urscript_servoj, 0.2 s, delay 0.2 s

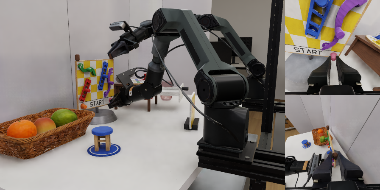R joints 15 128 -115 59 54 -79, 512 -5 256, 30 82 -48, 94 -34 0, 16. L joints -38 139 -70 -29 -46 -2, 491 16 67, 90 -27 -33, -19 -95 25, 14. Camera -123 877 282, 48 -86 -18, -87 -49 0
servoj([0.2609, 2.2346, -2.0150, 1.0252, 0.9363, -1.3761]) # right
rq_move(215) # right
servoj([-0.6620, 2.4247, -1.2270, -0.5001, -0.8063, -0.0418]) # left
rq_move(219) # left

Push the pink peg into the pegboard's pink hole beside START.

servoj([0.2601, 2.2369, -2.0191, 1.0252, 0.9404, -1.3768]) # right
rq_move(255) # right
rq_move(230) # left
